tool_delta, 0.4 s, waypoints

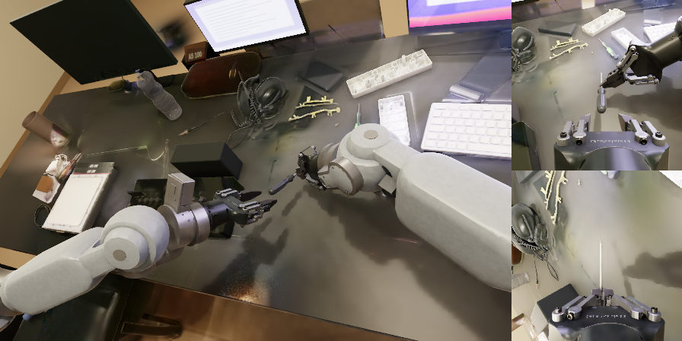R -178 634 422, -56 69 46, 27 68 -69, 4. L -242 582 345, 42 75 52, 78 0 -62, 45. Camera 710, -35 76 55, 91 41 0

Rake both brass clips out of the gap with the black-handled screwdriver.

R500500500500500500496 L505496520500500500492
